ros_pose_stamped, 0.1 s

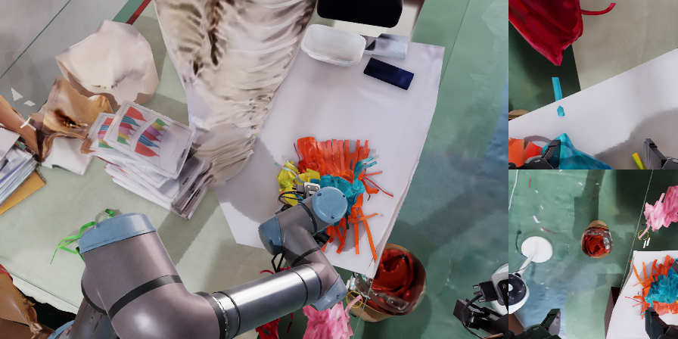R 373 -344 425, 50 -2 -87, 1 100 -1, 88. L 572 26 24, 12 20 -97, 31 92 23, 87. Camera 87 -8 1255, 45 14 -88, 30 -95 0
right_pose: {position: {x: 0.3730, y: -0.3436, z: 0.4249}, orientation: {x: 0.004, y: 0.967, z: -0.008, w: 0.256}}
right_gripper: {position: 0.0876}
left_pose: {position: {x: 0.5717, y: 0.0261, z: 0.0239}, orientation: {x: 0.162, y: 0.980, z: 0.110, w: 0.045}}
left_gripper: {position: 0.0869}

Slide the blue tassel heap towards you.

left_pose: {position: {x: 0.5734, y: 0.0301, z: 0.0239}, orientation: {x: 0.170, y: 0.978, z: 0.110, w: 0.046}}
left_gripper: {position: 0.0874}
